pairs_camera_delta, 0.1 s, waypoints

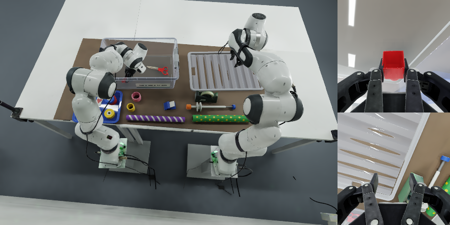R 440 -337 1154, -2 39 92, 34 87 -36, 59. L -334 -255 1343, -49 49 72, 33 87 -37, 32. Camera 1171, 1 -39 -92

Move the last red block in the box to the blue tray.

R: position x=+0 y=+0 z=+0 rotation rx=-0.2 ry=-0.1 rz=-0.1 grip=-1 | L: position x=+2 y=-25 z=-44 rotation rx=+0.1 ry=+0.2 rz=-0.2 grip=-32
